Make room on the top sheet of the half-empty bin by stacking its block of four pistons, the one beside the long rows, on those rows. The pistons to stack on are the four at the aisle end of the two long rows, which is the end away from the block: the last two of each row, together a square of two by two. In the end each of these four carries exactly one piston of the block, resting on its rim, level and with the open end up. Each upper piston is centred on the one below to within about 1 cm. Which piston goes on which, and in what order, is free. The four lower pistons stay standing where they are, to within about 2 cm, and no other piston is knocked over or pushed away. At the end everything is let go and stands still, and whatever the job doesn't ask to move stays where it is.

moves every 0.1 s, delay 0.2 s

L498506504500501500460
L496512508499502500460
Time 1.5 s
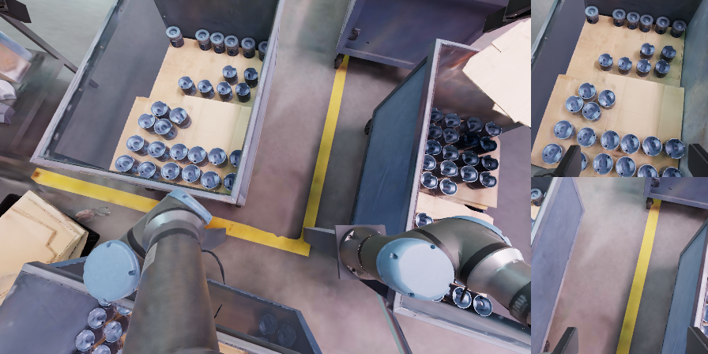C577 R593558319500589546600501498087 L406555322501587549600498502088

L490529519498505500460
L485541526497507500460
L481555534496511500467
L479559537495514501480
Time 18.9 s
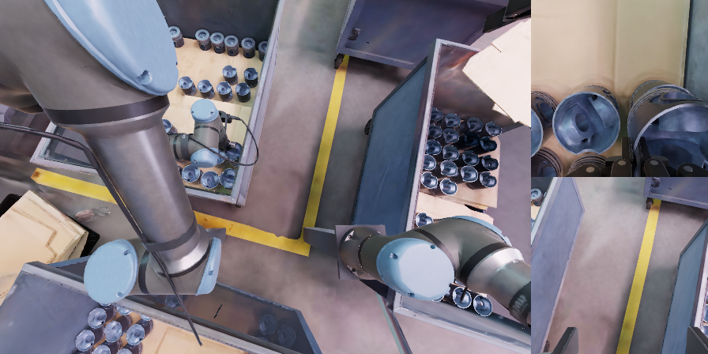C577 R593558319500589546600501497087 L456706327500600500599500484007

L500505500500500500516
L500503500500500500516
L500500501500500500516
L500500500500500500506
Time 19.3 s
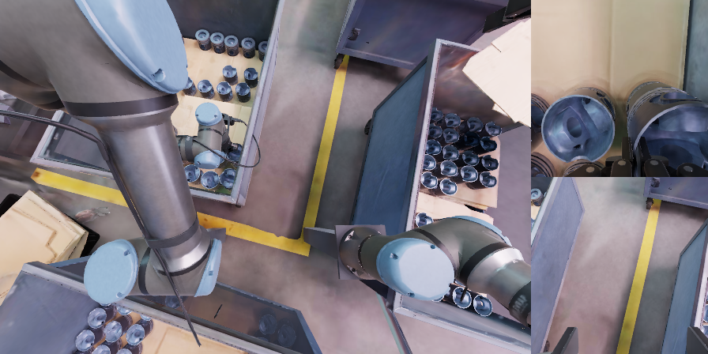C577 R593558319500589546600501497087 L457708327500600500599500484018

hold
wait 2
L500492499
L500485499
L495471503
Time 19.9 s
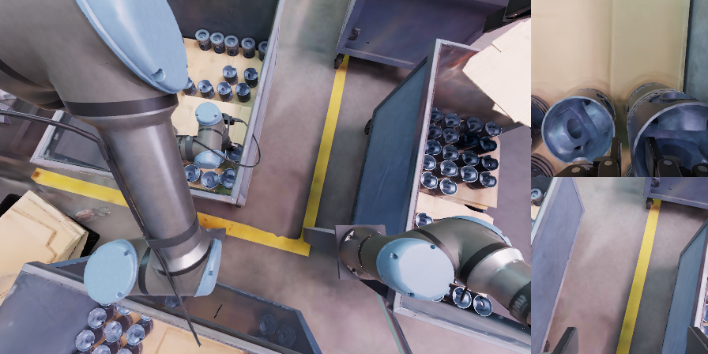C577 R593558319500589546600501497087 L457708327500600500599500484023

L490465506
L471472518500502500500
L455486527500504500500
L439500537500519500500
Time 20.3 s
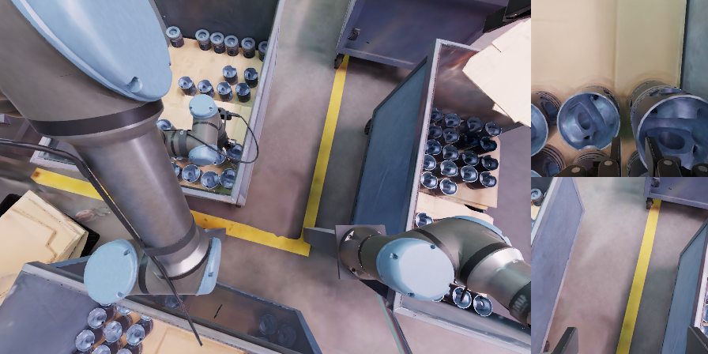C577 R593558319500589546600501497087 L453697329500600500599500483023

L436505538500533500500
L437508536500546500500
L442507533500548500500
L448507530500550500500
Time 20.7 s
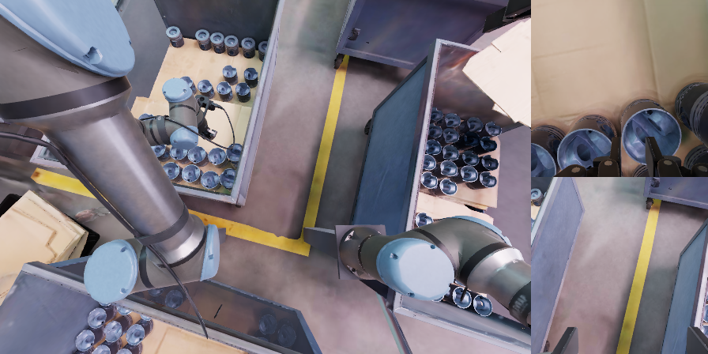C577 R593558319500589546600501497087 L431698343500600500587500450023

L451507529500550500500
L453507527500551500500
L453506527500551500500
L452506528500551500500
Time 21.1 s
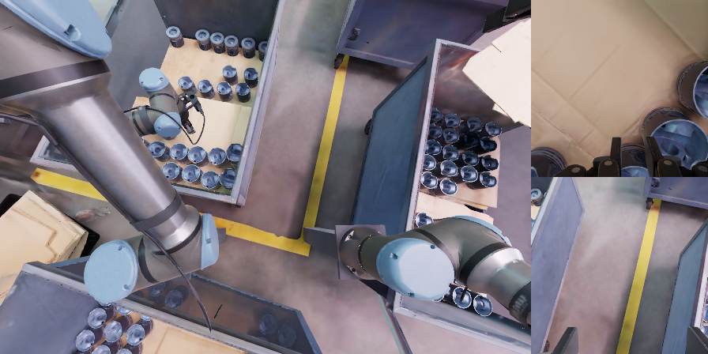C577 R593558319500589546600501497087 L412701354500600500539500408023

L451506529500550500500
L447507531500550500500
L444508532500550500500
L445513532500543500500
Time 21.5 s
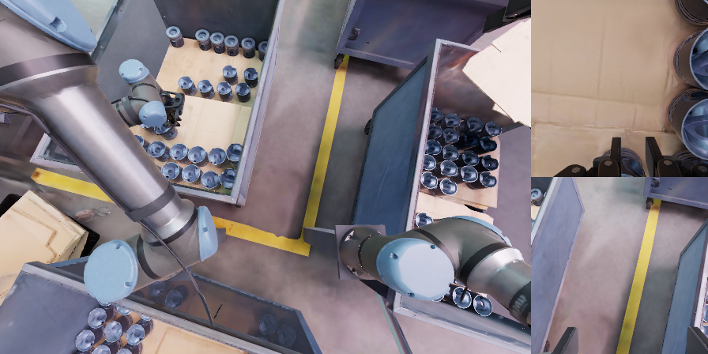C577 R593558319500589546600501497087 L395703365500600500476500403023

L449518529500534500500
L467521519500518500500
L483521509500508500500
L497513502
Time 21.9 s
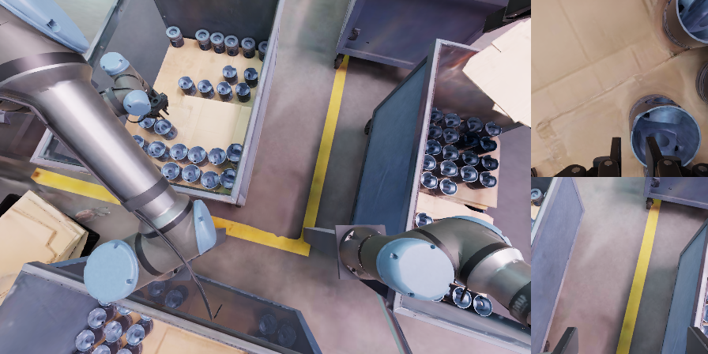C577 R593558319500589546600501497087 L376708376500600500435500424023

L498506501
hold
hold
hold
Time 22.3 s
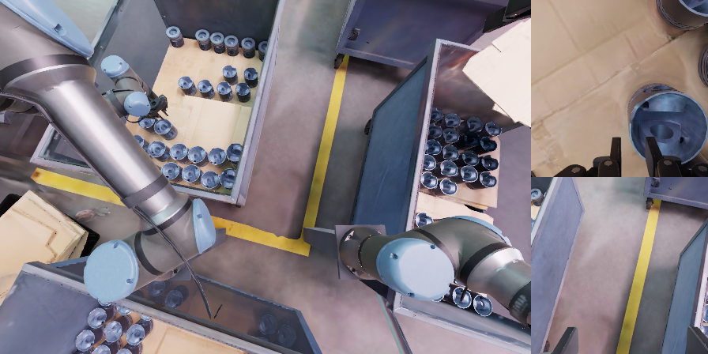C577 R593558319500589546600501497087 L376712376500600500434500425023

L499507501
L498513501
L499525501
L499532500
L500532500
L500526500
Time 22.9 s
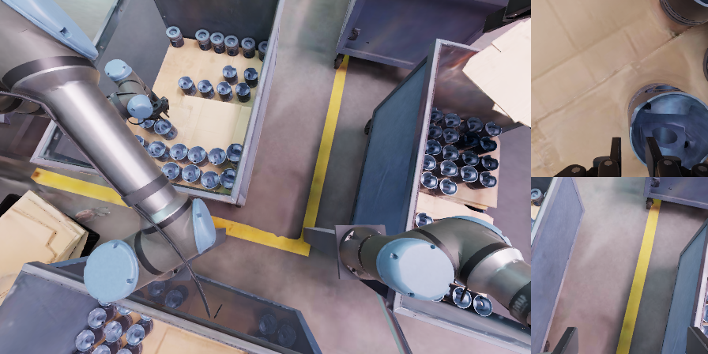C577 R593558319500589546600501497087 L375719376500600500434500425023

L500516500500500500491
L500511500500500500491
L500505500500500500492
L500502501
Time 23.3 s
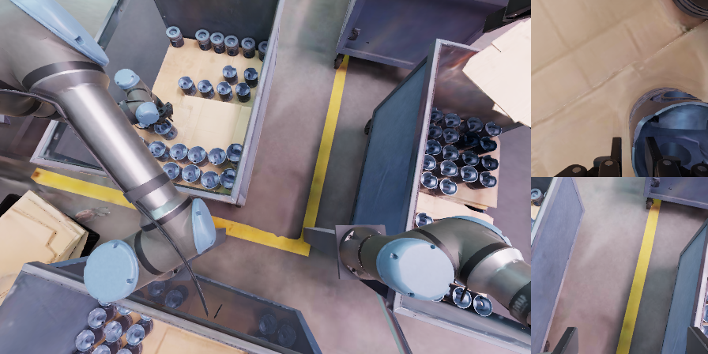C577 R593558319500589546600501497087 L375727376500600500434500425014

hold
hold
hold
L500500500500500500486
L500499500500500500486
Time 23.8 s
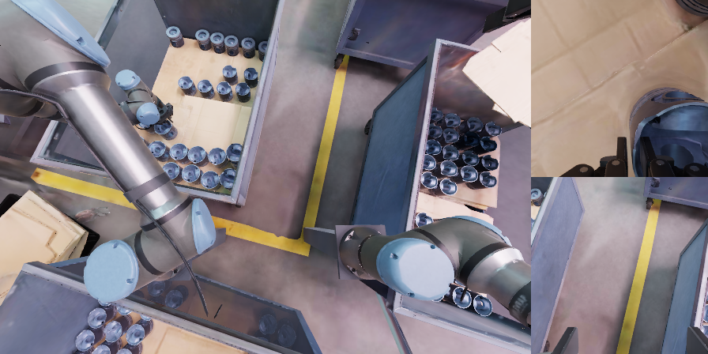C577 R593558319500589546600501497087 L375727376500600500434500425014

L500498500500500500487
L500498500500500500493
L500490500500500500494
L500482500500500500493
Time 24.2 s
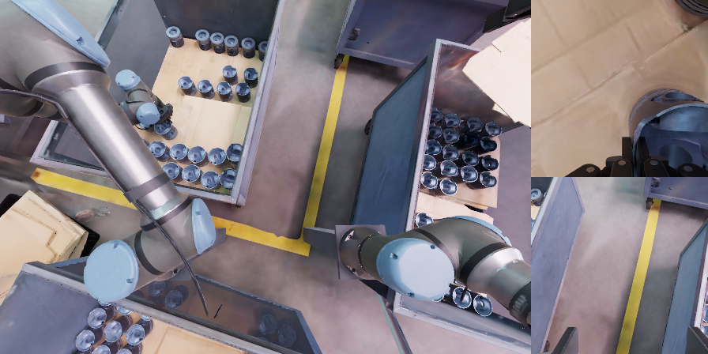C577 R593558319500589546600501497087 L375727376500600500434500425007

L501460499
L502444498
L510436488501488500494
L517441478501476500494
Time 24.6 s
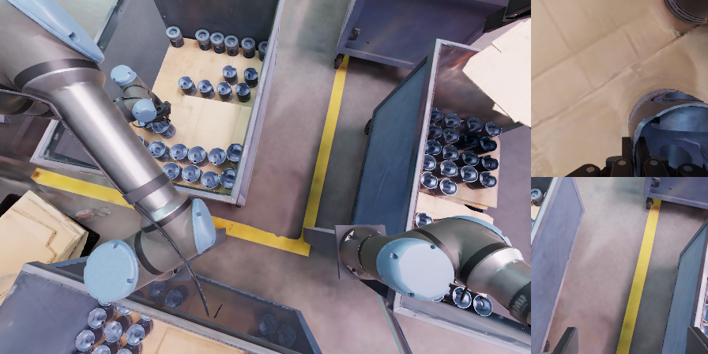C577 R593558319500589546600501497087 L376716375500600499434500425007

L523458465500460500494
L523471462500454501494
L521486459500449501494
L519490460501449501494
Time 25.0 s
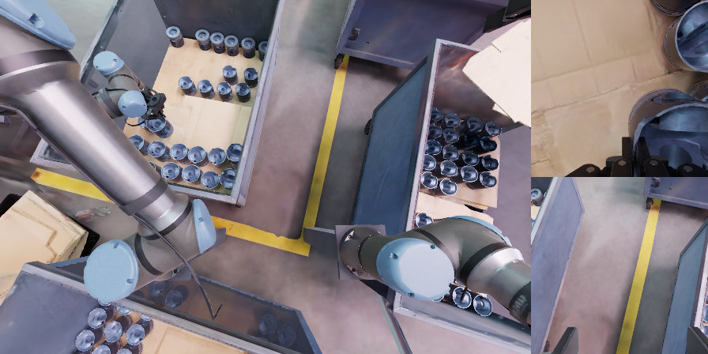C577 R593558319500589546600501497087 L383700364501600499471499404007

L516495459500448500494
L516497457500448500494
L517498453500449501494
L519498450500449501494
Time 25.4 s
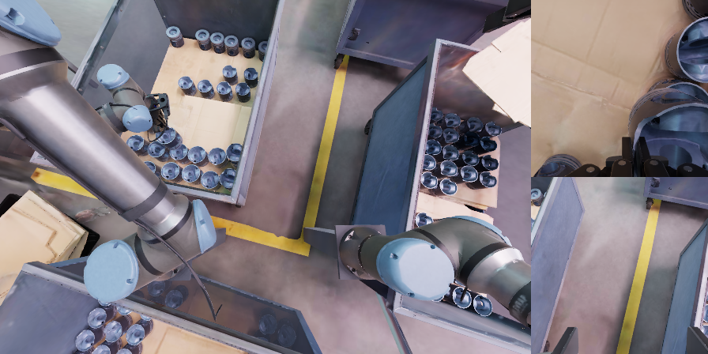C577 R593558319500589546600501497087 L390698349501600499536499407007

L523498445501449501494
L527498441501449500494
L536499433501453500494
L541500431500456500494
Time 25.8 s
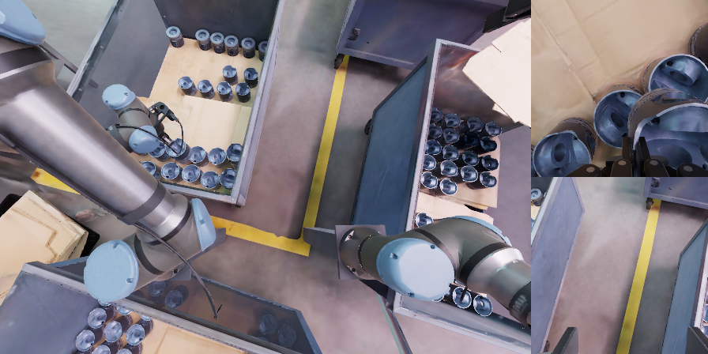C577 R593558319500589546600501497087 L398698328500600500586500448007

L545506437500474500494
L543510447500489501494
L531512464
L521509475
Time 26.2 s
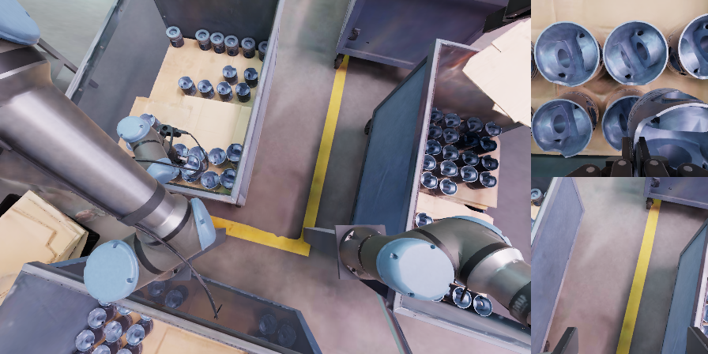C577 R593558319500589546600501497087 L413699306500600500599500484007

L508504490
L504502495
hold
hold
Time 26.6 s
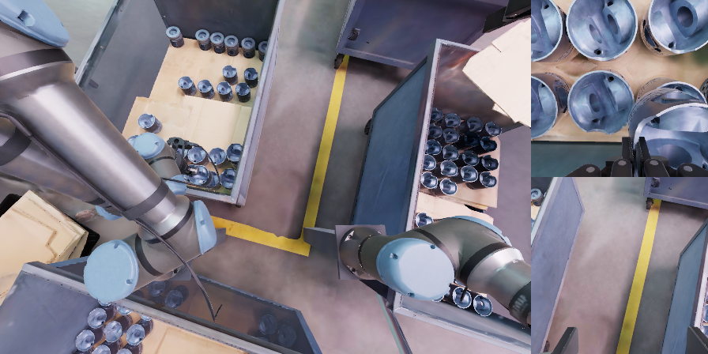C577 R593558319500589546600501497087 L418702299500600500599500484007

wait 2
L506501500
L513504500
L516510499
L512515499
L506514500
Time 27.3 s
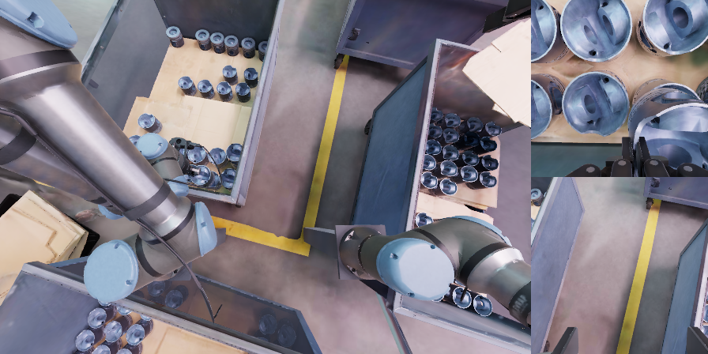C577 R593558319500589546600501497087 L422703299500600500599500484007

L503510500
L500505501500500499517
L500502500500500499517
L500500500500500500517
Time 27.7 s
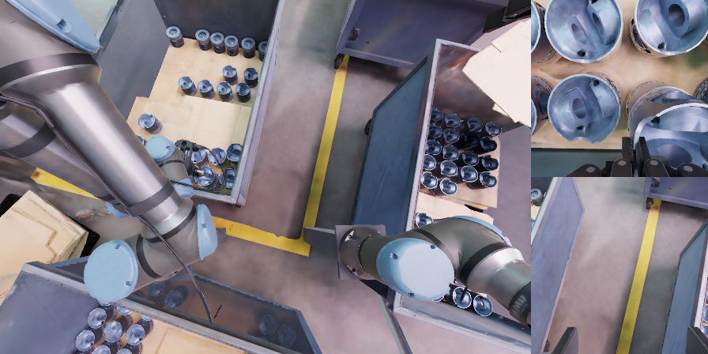C577 R593558319500589546600501497087 L423707299500600500599500484007

L501500500500500500506
hold
hold
L500492499
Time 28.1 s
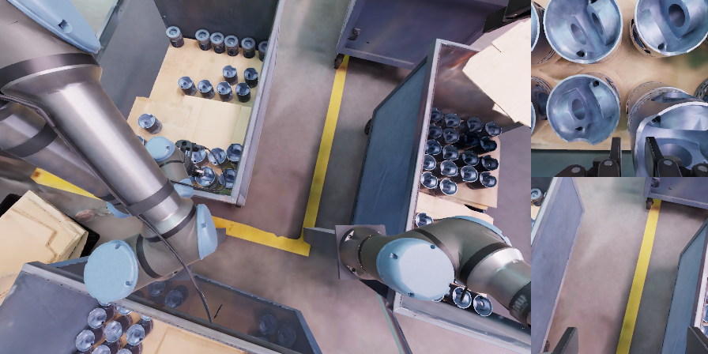C577 R593558319500589546600501497087 L423707299500600500599500484023

L500483499
L495470505
L490464511
L473473529
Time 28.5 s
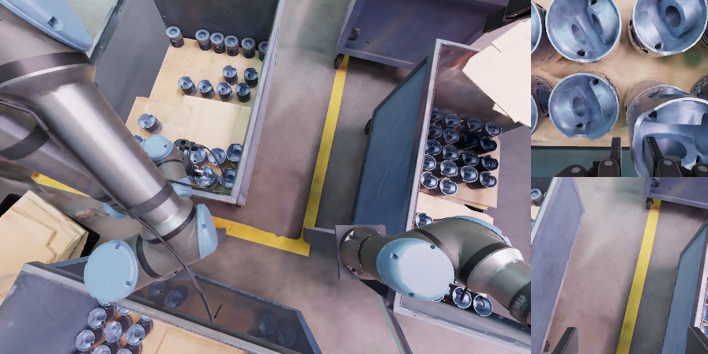C577 R593558319500589546600501497087 L423702299501600500599499484023

L460487543
L447501556500505501500
L445505558500510500500
L443508560500518500500
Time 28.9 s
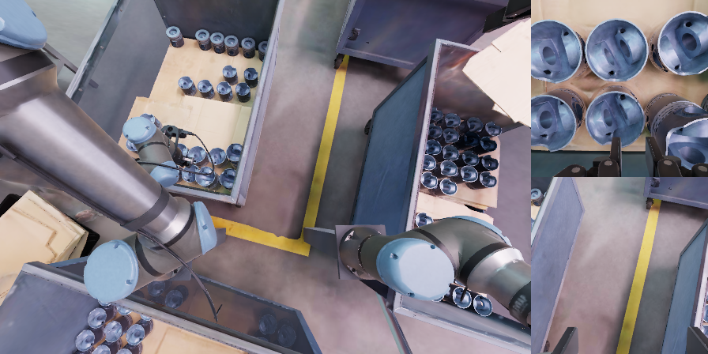C577 R593558319500589546600501497087 L411696313500600500598500483023

L444508558500521500500
L445508558500525500500
L444508558500526500500
L444508559500529500500
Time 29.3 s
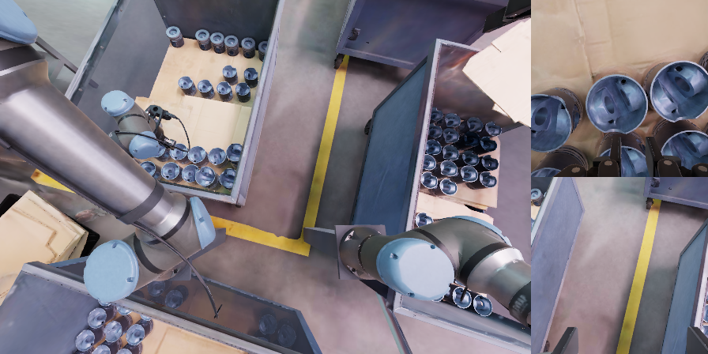C577 R593558319500589546600501497087 L390698335500600500591500458023

L444508559500529500500
L445509559500529500500
L444509559500528500500
L445509558500526500500
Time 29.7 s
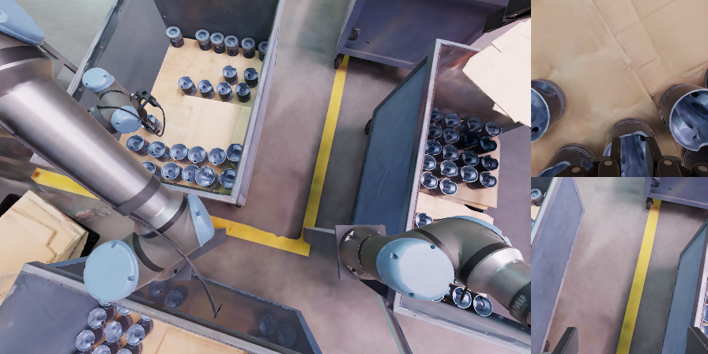C577 R593558319500589546600501497087 L370701357500600500570500429023

L444508558500523500500
L450513553500518500500
L455517548500514499500
L472521530500507499500
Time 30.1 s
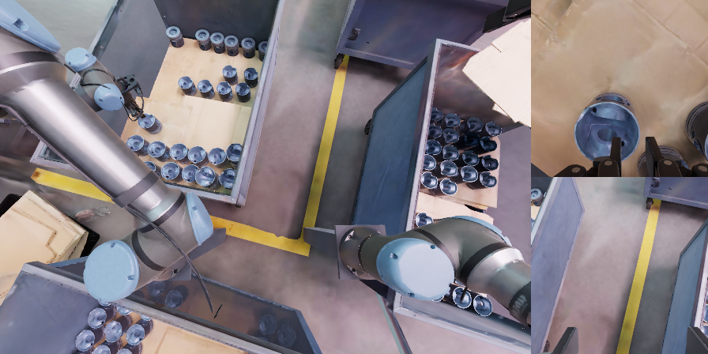C577 R593558319500589546600501497087 L350704379500600500545500411023

L485522515
L498515502
L499507502
hold
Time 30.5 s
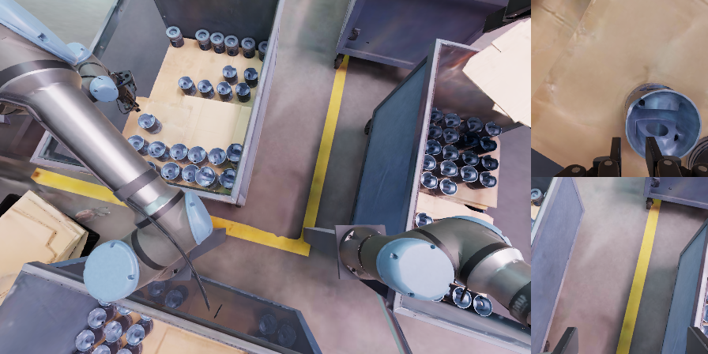C577 R593558319500589546600501497087 L343711387500600500540500408023

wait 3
L500507501500501500500
L500514501
L501527501
L501535501500501500500
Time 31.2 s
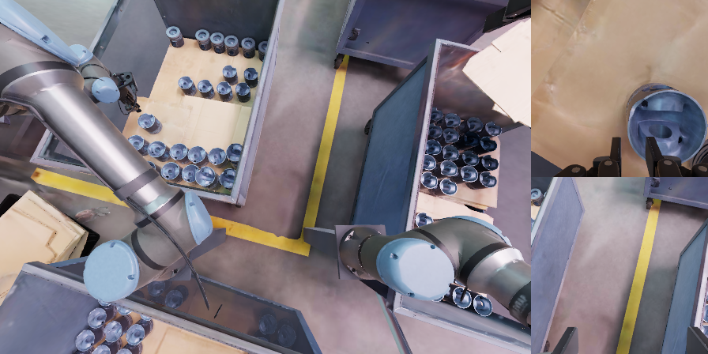C577 R593558319500589546600501497087 L342714387500600500539500408023

L501534501
L500527500
L500516500500500500491
L501511500500500500491
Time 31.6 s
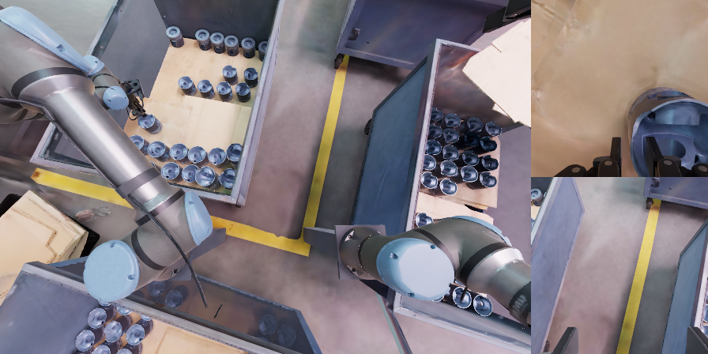C577 R593558319500589546600501497087 L342725387500600500538500408023

L500504500500500500492
hold
hold
hold
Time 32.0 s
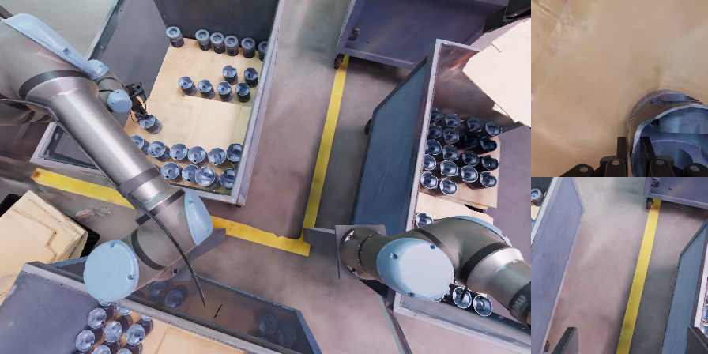C577 R593558319500589546600501497087 L343728387500600500538500408014

L500499500500500500486
L500499500500500500486
L500498500500500500488
L500498500500500500493
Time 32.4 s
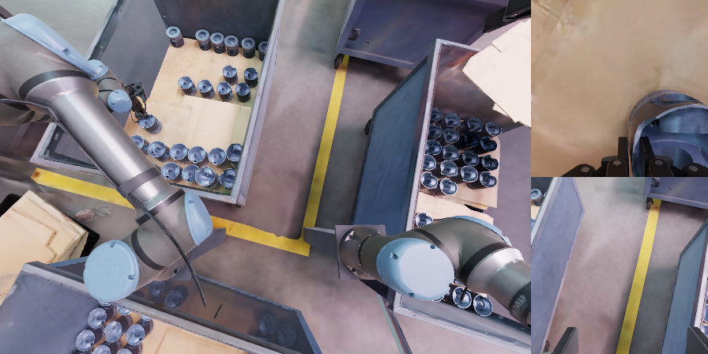C577 R593558319500589546600501497087 L343728387500600500538500408007

L500489500500500500493
L500481500500500500493
L504459499
L507444497
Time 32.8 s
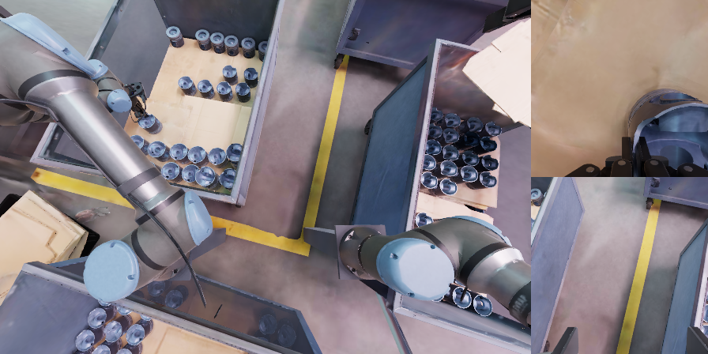C577 R593558319500589546600501497087 L343725387501600500538500408007

L523436486500494501493
L536441478500489501493
L552457466500480500493
L555469463500475500493
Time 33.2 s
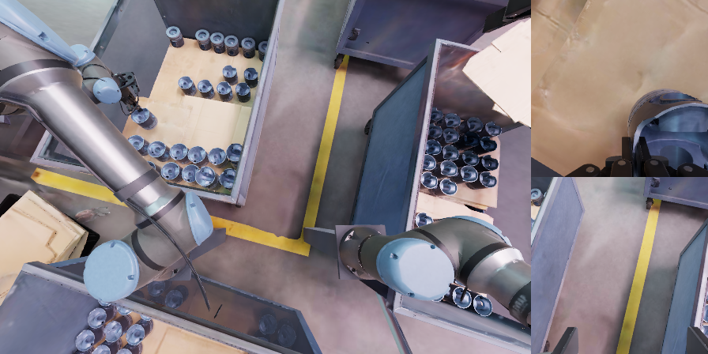C577 R593558319500589546600501497087 L350706382500600499544499410007

L560484457500469500493
L561489456500467501493
L563495454501466501493
L563496453501466501493
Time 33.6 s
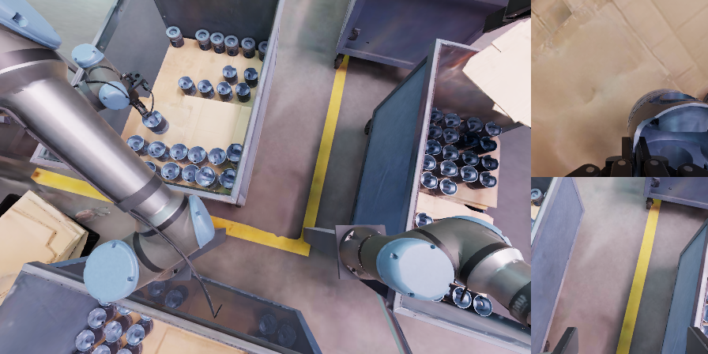C577 R593558319500589546600501497087 L371698366501600499573499432007

L564498453501468500493
L565498453500470500493
L567499456500476500493
L568499457500480500493
